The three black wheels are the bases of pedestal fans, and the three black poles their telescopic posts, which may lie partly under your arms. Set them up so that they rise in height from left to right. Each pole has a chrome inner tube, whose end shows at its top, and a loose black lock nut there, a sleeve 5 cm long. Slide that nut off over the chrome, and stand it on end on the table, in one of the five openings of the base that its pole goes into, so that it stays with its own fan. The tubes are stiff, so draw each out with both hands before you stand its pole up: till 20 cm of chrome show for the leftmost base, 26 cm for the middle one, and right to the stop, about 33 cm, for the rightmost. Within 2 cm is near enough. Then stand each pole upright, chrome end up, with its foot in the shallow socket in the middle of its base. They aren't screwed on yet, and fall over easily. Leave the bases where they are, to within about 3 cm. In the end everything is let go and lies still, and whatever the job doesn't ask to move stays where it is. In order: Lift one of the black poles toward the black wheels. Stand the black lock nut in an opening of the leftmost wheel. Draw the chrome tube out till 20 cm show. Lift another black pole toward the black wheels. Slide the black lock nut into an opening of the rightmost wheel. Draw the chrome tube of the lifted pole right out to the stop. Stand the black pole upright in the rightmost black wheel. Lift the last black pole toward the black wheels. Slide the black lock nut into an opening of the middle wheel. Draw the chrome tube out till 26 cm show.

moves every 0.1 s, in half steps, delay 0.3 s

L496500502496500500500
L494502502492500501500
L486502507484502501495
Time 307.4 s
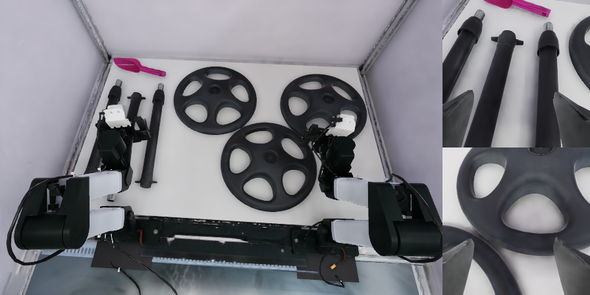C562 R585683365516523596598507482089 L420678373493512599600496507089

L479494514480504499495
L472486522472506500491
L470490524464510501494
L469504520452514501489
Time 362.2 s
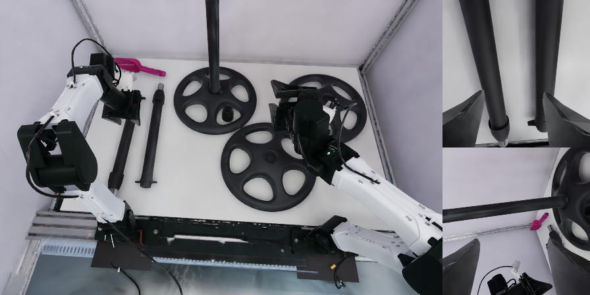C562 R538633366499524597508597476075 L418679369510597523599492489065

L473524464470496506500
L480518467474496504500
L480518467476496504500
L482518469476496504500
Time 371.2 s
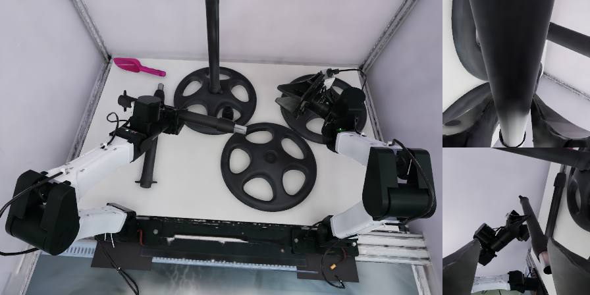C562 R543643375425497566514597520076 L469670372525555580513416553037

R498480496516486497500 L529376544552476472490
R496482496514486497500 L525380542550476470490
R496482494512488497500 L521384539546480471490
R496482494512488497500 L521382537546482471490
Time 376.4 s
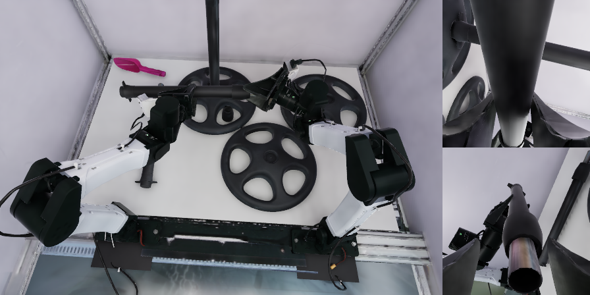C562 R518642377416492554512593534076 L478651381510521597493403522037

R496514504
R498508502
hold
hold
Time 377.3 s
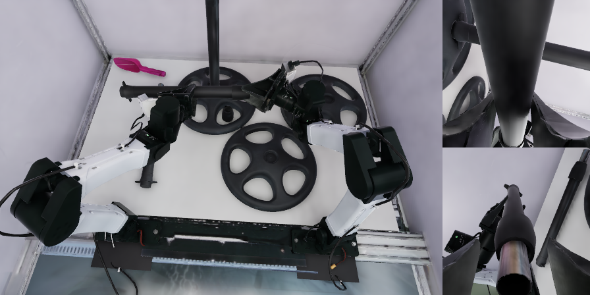C562 R517644378416493554513594531076 L478651381510522597493403522037

R500498500500500502460
R500498500500500502460
R502496500500500502460
R506496500
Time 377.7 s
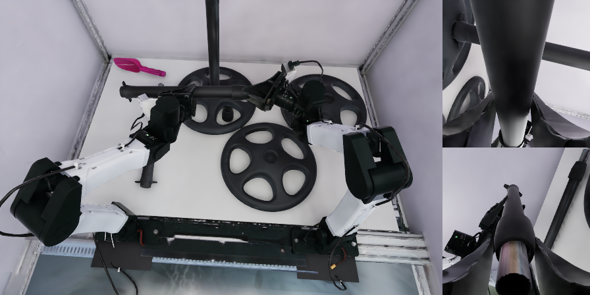C562 R517644378416494554513594531046 L478651381510522597493403522037

R512496499
R528494496
R544494495
R567492489
R589490483
R575490483
R579486480
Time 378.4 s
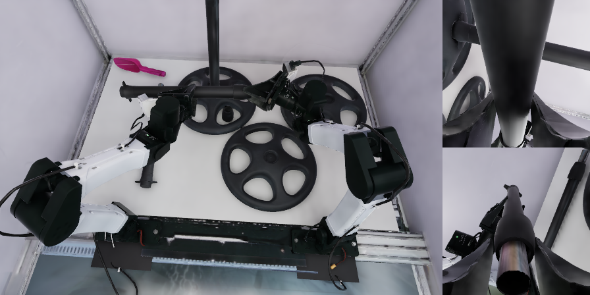C562 R520644378416493554513594531046 L478652381510522597493403523037

R578484474502498500490
R576486468 L502496500
R586488468502498494490 L502496500
R586492468499496490490 L502496500
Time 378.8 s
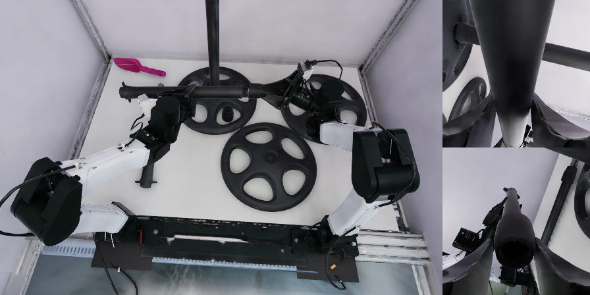C562 R532644379417494556513595530046 L478652381510522597493403523037

R570498469497496490490 L502496500
R568512473493498482490
R565524477488500475490
R563534481483504465490
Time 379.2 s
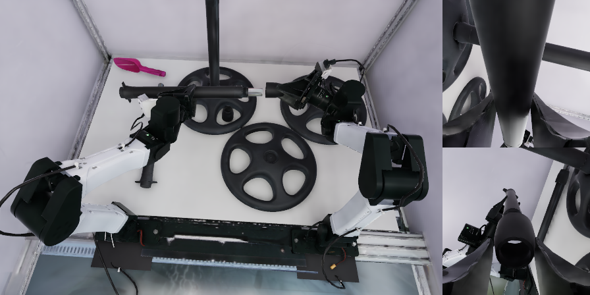C562 R546642378419495558516594530046 L478652381510522597493403523037

R563538485483508457490
R555548486479510453490
R551562484474510450490
R553570482470514450490
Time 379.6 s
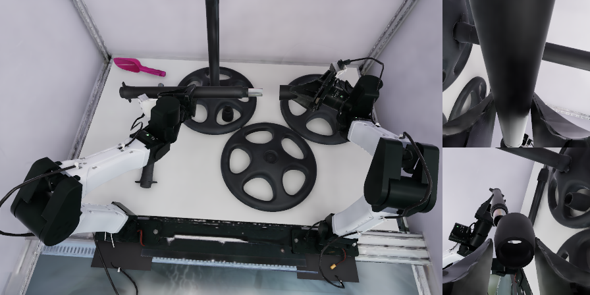C562 R555645379422508562530592525046 L478652381510522597493403523037

R557570480470516448490
R561568480470516448490
R563564479470516448490
R563562483470516450490
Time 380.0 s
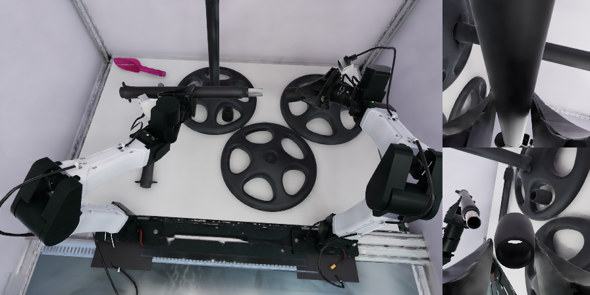C562 R562651380431532565552584515046 L478652381510522597493403523037

R565566485470518450490
R565568485468518450490
R563566485470518450490
R563560487470518450490
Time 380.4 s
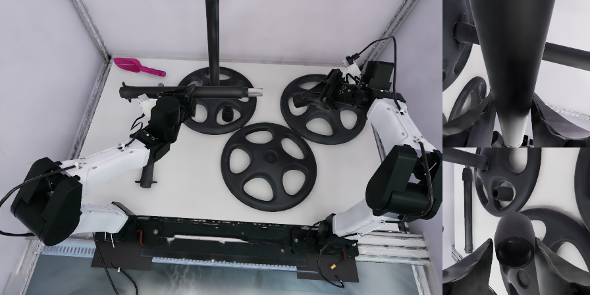C562 R569658381448554566573569502046 L478652381510522597493403523037

R561558488472518450490
R557556490472516450490
R559556490472516450490
R559556490474516452490
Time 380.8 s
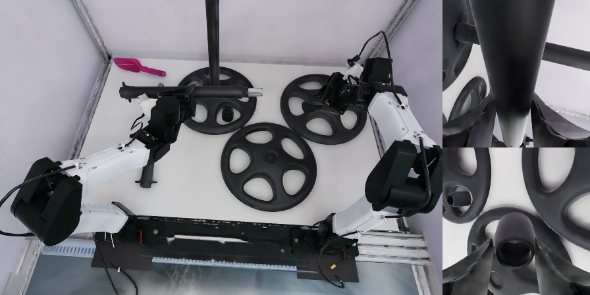C562 R579666381470571563586548487046 L478652381510522597493403523037

R555552490477516456490
R547542489479514463490
R539532489484512469490
R533524492486510473490
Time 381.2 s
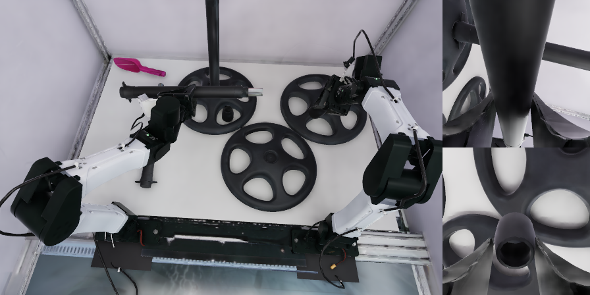C562 R587674381492582556594525476046 L478652381510522597493403523037

R529522490488508477490
R523520492489506481490
R517516491491504487490
R516514493491504489490
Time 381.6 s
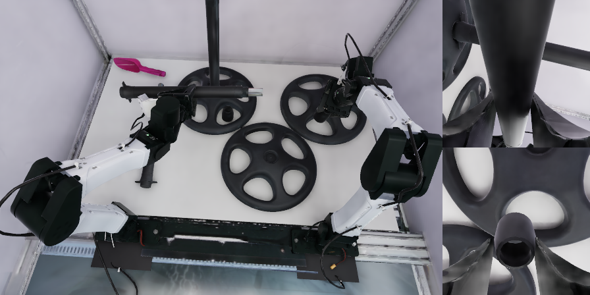C562 R591678381507586551595511470046 L478652381510522597493403523037

R516512493493504488490
R516516495491504487490
R512514493491502489490
R510510495493502492490
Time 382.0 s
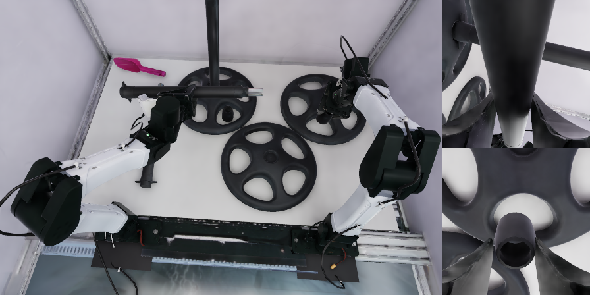C562 R594680381513586549595504468046 L478652381510522597493403523037

R506504494
R506500494
R504500494
R502500494
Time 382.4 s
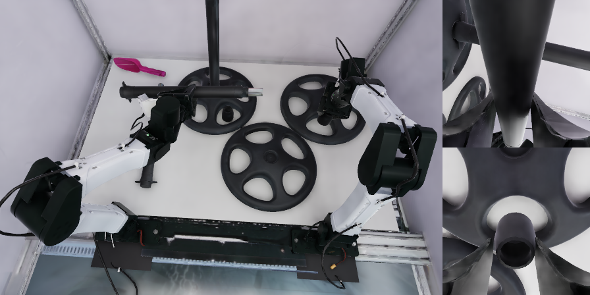C562 R595682381517587547594499467046 L478652381510522597493403523037

R502502494
R502502494
R500502494
R500502496
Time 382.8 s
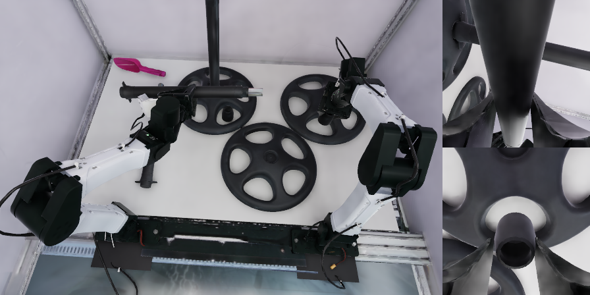C562 R595682381518587547594499466046 L478652381510522597493403523037

hold
hold
hold
hold
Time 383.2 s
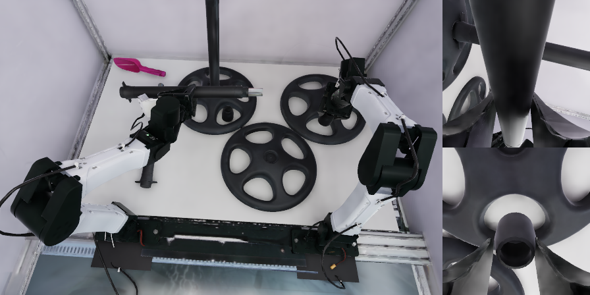C562 R595682381518587546594498467046 L478652381510522597493403523037

R500510502
R500520506
R500538506
R501548508
R499552508
R498550504
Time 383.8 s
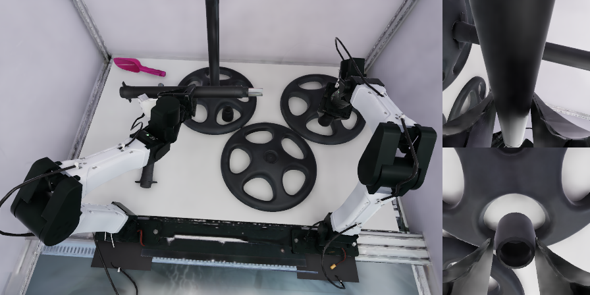C562 R595684381518588545594498467046 L478652381510522597493403523037

R498542504
R498536504
R498532506
R498532504
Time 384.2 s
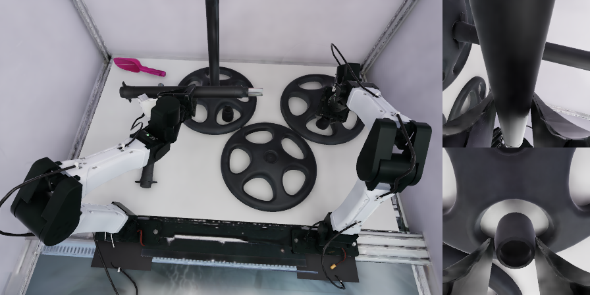C562 R595690381518588544594498467046 L478652381510522597493403523037

R498532502
R498534500
R498528498
R498522498
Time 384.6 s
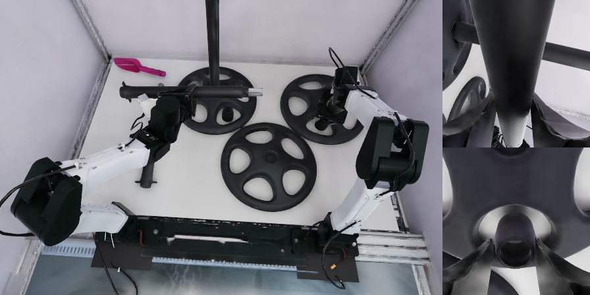C562 R595692382518588545594498467046 L478652381510522597493403522037

R498516498
R498514498
R498514498
R498514498
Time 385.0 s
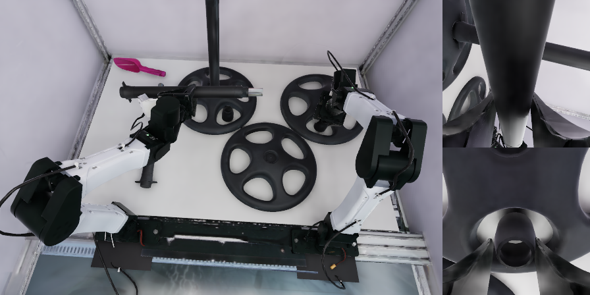C562 R595694382518587545594498467046 L478652381510522597493403522037

R498512496
R498506500
hold
hold
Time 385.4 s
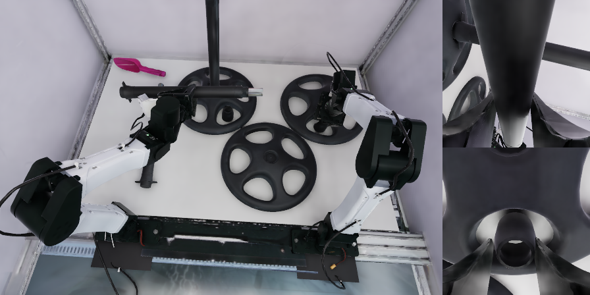C562 R595696381518587545594498467046 L478652381510522597493403522037

hold
hold
hold
R500500498500500500514
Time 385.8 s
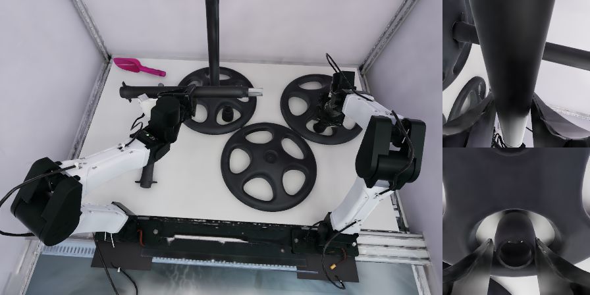C562 R595696382518587546594498467046 L478652381510522597493403522037

R500502498500500500512
R500502498500500500511
hold
hold
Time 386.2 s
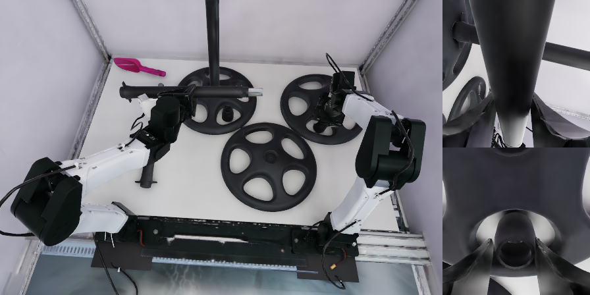C562 R595696382518587546594498467057 L478652381510522597493403522037

hold
R500488500
R500478500
R498456500
R496432500
R486406501504504506500
R476388502511506509500
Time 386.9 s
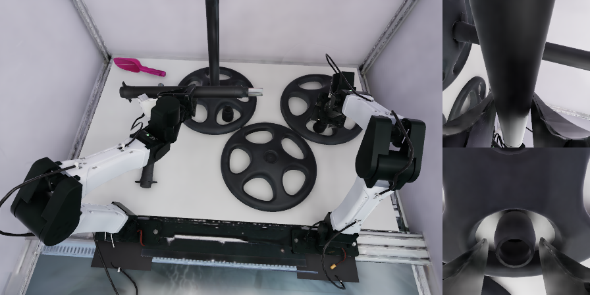C562 R595696381518587545594498467057 L478652381510522597493403522037

R459386493517512517500
R445390488522516522500
R429406483526520530500
R416422480529524536500
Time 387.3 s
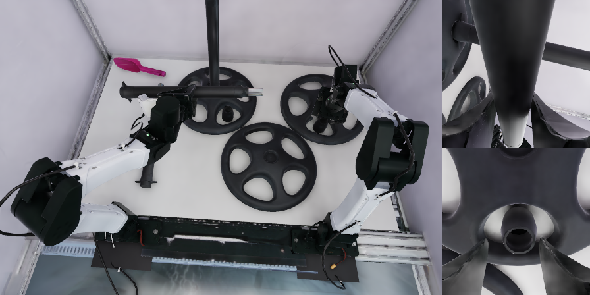C562 R593687382517587547594500465057 L478652381510522597493403522037

R412438472529526542500
R414444474531530544500
R416436482537530543500
R419428484539532543500
